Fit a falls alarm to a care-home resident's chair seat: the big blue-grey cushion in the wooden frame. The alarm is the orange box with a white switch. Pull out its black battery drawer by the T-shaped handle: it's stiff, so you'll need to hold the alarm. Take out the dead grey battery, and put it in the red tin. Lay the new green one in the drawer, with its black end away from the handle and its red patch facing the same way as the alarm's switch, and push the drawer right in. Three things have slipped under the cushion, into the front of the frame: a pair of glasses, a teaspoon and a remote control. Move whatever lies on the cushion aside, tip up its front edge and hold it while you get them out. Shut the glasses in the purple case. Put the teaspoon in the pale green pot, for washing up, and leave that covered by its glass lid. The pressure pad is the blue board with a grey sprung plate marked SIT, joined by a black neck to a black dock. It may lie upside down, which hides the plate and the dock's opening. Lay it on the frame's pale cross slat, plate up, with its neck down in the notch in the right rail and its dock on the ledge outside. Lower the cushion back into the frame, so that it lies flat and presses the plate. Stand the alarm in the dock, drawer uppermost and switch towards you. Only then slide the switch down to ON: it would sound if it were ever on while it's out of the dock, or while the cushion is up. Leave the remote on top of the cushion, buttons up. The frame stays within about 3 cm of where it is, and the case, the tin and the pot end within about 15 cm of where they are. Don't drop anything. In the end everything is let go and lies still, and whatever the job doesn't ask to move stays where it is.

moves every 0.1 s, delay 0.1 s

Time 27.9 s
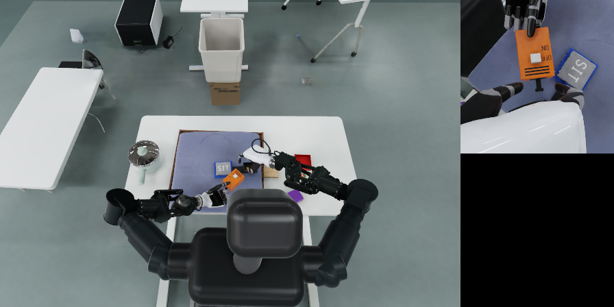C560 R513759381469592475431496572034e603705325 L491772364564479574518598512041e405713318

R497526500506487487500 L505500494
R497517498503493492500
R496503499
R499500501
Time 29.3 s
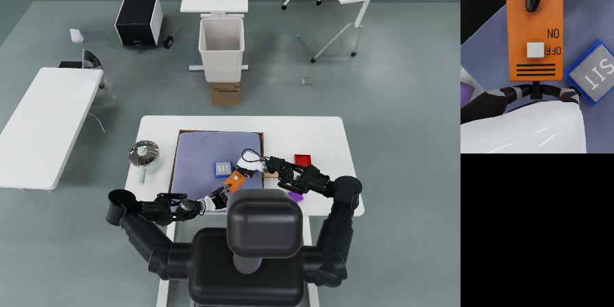C560 R511775379482596477422501563007e596709328 L493772363563479575519598511042e406715318

hold
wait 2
R506501507
R512501514
R518501520
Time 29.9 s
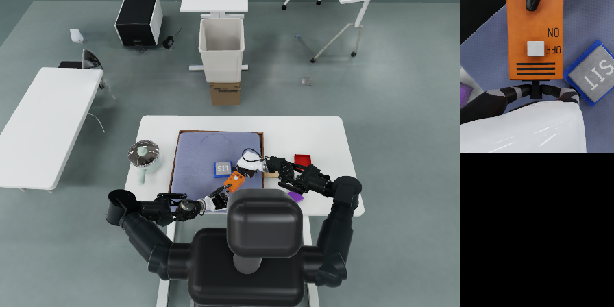C560 R512775381481595476422500562007e596710328 L493772363563479575519598511042e405715318

R519501521
R519501521
R519501521
R515501516
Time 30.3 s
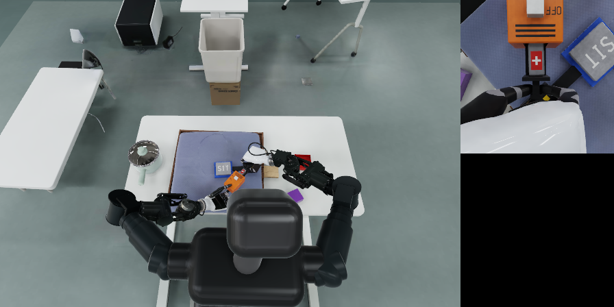C560 R518775388481595476422500562007e596710328 L493772363563479574519598511042e406715318

R511501512
R507501507
R505501504
R505501504
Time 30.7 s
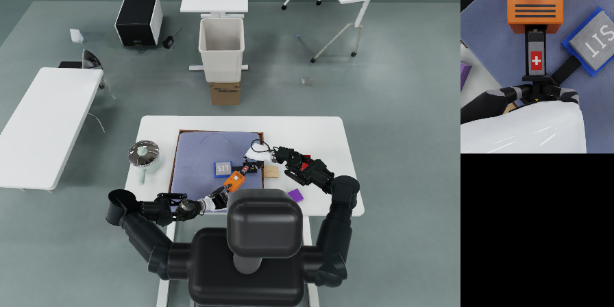C560 R520775391480595476422500562007e595710329 L493772363563479574519598511042e406715318

R505501504
R505501504
R505501504
R505501504
R505501504
R504501503501502499533
R503501502501502499533
R502500501500501499518
R497499497500499500505
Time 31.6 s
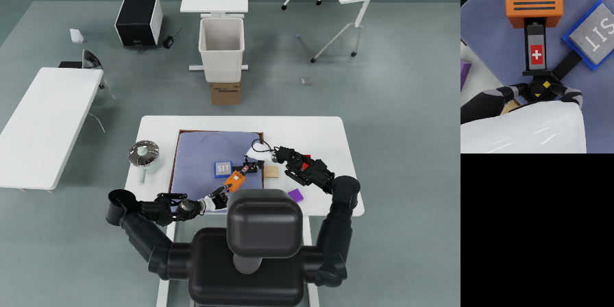C560 R521775392481595477423500564028e595710329 L493772363563479574519597511042e406715318

R498491499
R500483502
R500466503501500502500
R499454501502500503500
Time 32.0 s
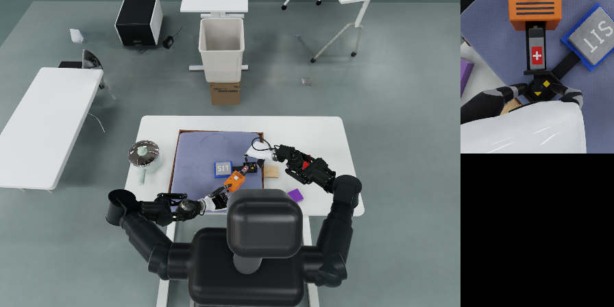C560 R521771392481595477423500563029e596708329 L493772363563479574519597511042e406715318

R490469495500500502500
R480490489498501500500
R481508480498498498500
R488516477501495497500
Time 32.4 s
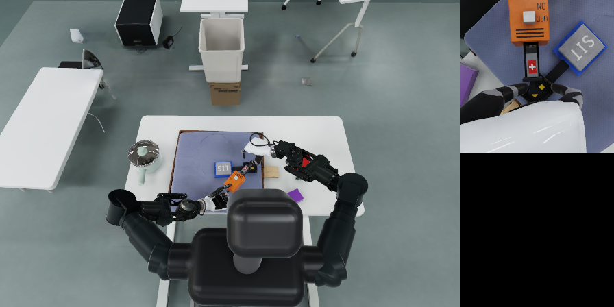C560 R517762389480595476423500564029e597703328 L493772363563479574519597511041e406715318

R496512486501497498500
R498503494
hold
hold
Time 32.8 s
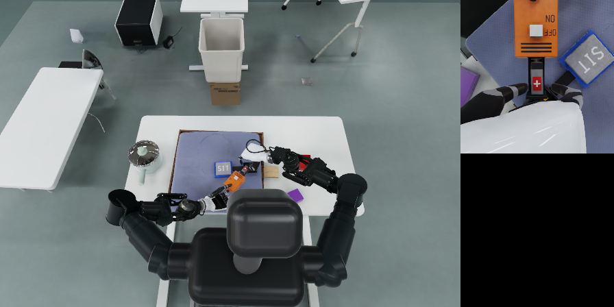C560 R515766385483596476421501562029e597704328 L493772363563479574519597511041e406715318

hold
hold
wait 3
R499508499
R498516497
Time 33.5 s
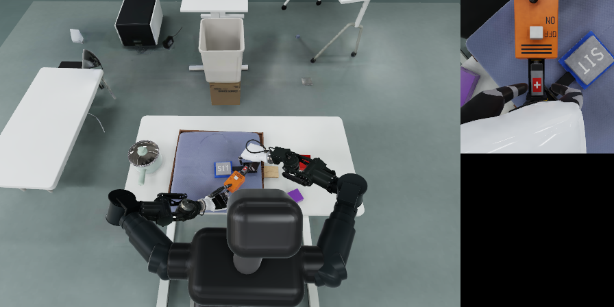C560 R515766384482596477421501562029e597704328 L493772363563479574519597511041e406715318

R498521496
R497519497
R498511498499500500468
R499504499499499500468
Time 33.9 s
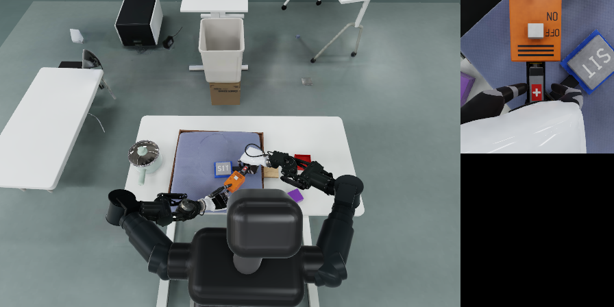C560 R514772383482596476421501562022e596708328 L493772363563479574519597511041e406715318

R500501500500500500489
R500501500500500499488
R500501499500500500488
hold
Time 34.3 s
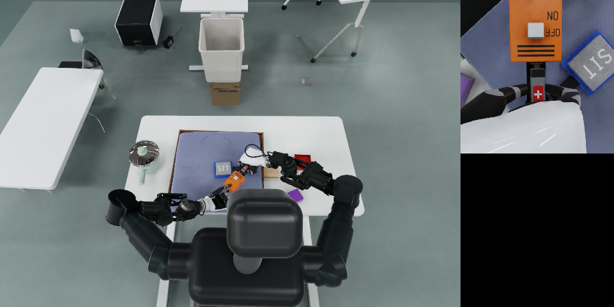C560 R514773383482595476421501562016e596708328 L493772363563479574519598511041e405715318

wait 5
R500499501
R501497501
R501493501
R501489501
R500482502
R500479502
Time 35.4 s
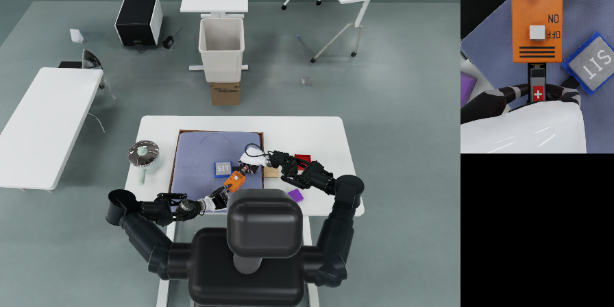C560 R514770383482595475421501561016e597706328 L493772363563479574520597511041e406715318

R500471503
R501466502
R527479506501510502490
R553495509500520504490
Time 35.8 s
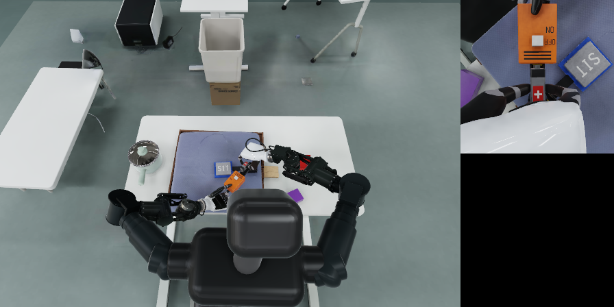C560 R517759384480595477424500565016e602702325 L493772363563479574520597511041e406715318

R569507510498525504490
R571508509498526505490
R569513510499526507490
R567518512500526507490
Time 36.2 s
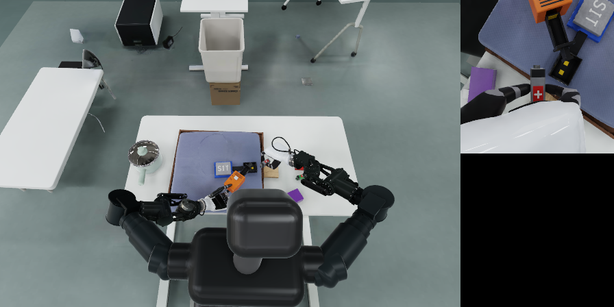C560 R540762387467593484448497585016e614702315 L493772363563479574519597511041e406715318

R563527515500527508490
R559532517501527510490
R555538519500529509490
R551539521499531508490
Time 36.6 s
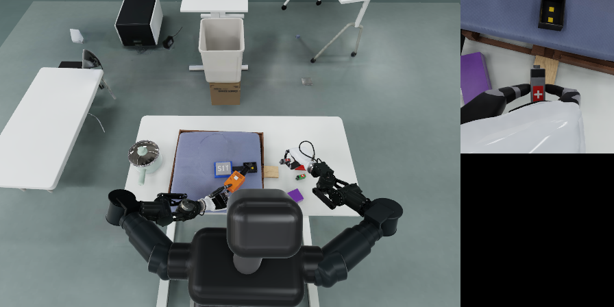C560 R565772395452588502486490599016e619708308 L493772363563479574519597511041e406715318

R542538523497534506490
R538537525496537504490
R530534527496537504490
R527533528495538503490
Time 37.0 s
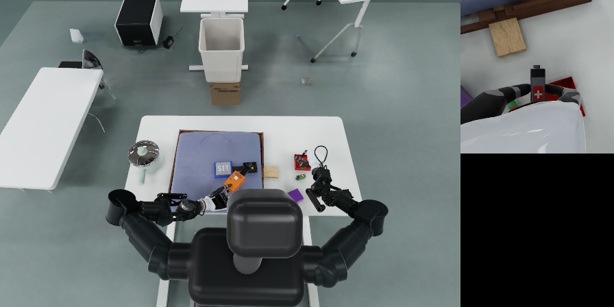C560 R586787405453585525539494592016e613719311 L493772363563479574519597511041e406715318

R517531523496528502490
R505527518499518502490
R500516509499509502490
R496506502
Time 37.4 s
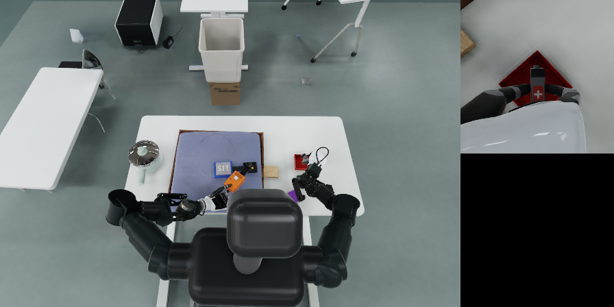C560 R595799413463585537570499571016e599729320 L493772363563479574519597511041e406715318

hold
R500498501
R500498501
R500498501
R500498501
hold
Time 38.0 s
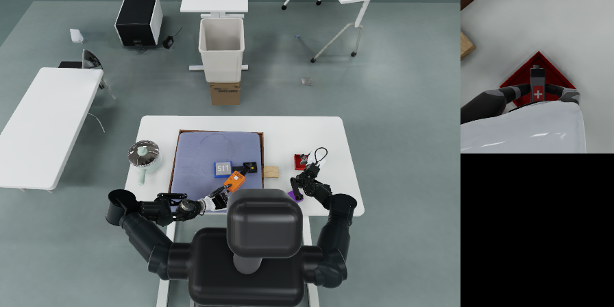C560 R594799414463585537571500571016e597730320 L493772363563479574519597511041e406715318

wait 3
R501507500502499501490
R501514499503499503490
R501523496
R500524497
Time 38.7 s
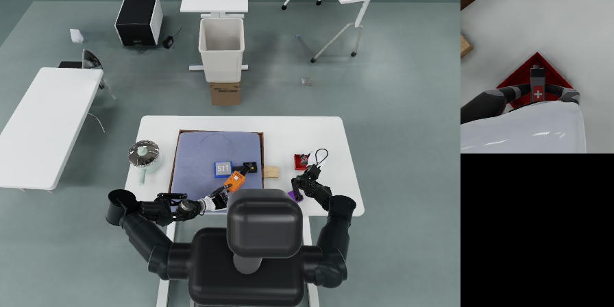C560 R595803414460583539570500571016e596732319 L493772363563479574519597511041e406715318

R498516498499500500524
R497507497499500500524
R498502499500499500515
R500502499500499500505
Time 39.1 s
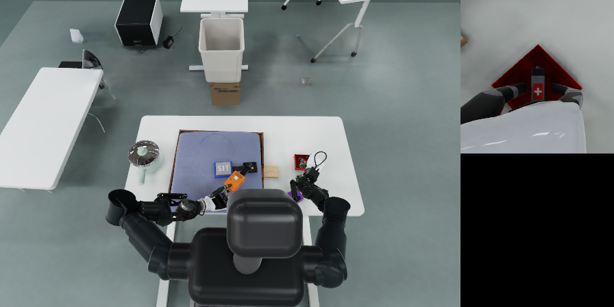C560 R594807414460583539570500571029e594735319 L493772363563479574519597511041e406715318

R505491495
R508480492
R509476490500493497500
R508477488500486496500
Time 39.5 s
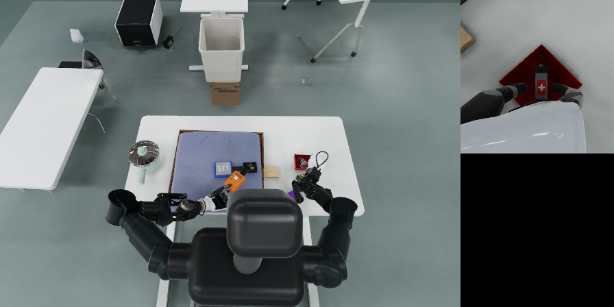C560 R595802411459583537568501573030e600731317 L493772363563479574519597511041e406715318

R505486483500475494500
R503494479499466491500
R502501476498464490500
R502500478499465490500
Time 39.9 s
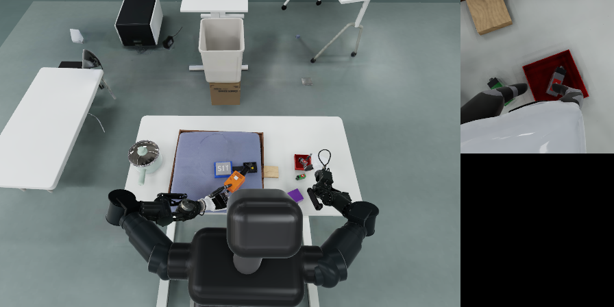C560 R593797404456588515525496597030e613723311 L493772363563479574519597511041e406715318

R498505477498465488500
R494509476497465486500
R493507483498473490500
R494505489499480493500
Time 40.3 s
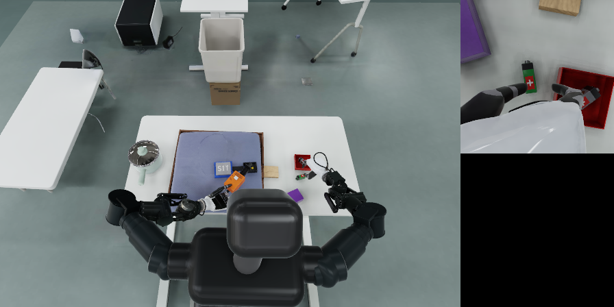C560 R590800395468594495480498598030e616720309 L493772363563479574519597511041e406715318

R496504494499490496500
R498501499
hold
hold
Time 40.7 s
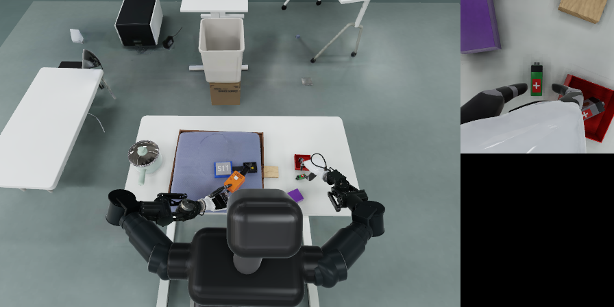C560 R590801393473596491468500595030e615720310 L493772363563479574519597511041e406715318

hold
R498510499
R496518498
R495523497500499500500
R495524497
R496516497499499500467
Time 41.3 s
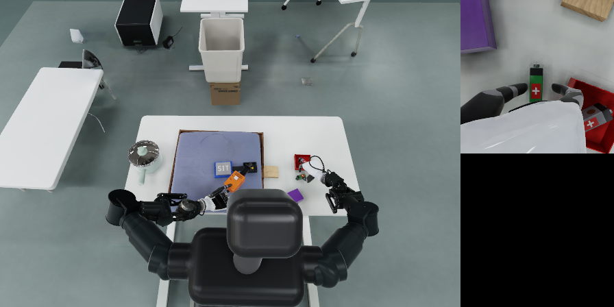C560 R589807392473596491468500595030e613723311 L493772363563479574519597511041e406715318

R497506498499500500467
R500501499500500500488
R500501499500500500488
R501501499500500500488
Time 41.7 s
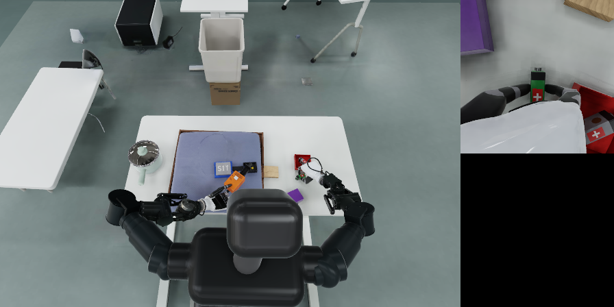C560 R588810392473596491467500594017e612724311 L493772363563479574519597511041e406715318

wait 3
R500485499
R499469499
R482455501500493499490
R466452499498487498490
R453449500498484498490
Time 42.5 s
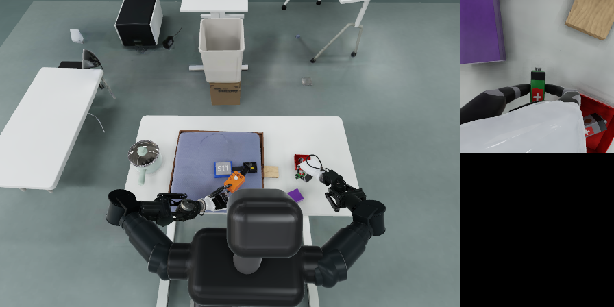C560 R582799390475596485461504592017e615717310 L493772363563479574519597511041e406715318

R450449500499483498490
R448450500499482499490
R448450499499482499490
R445451499499482499490
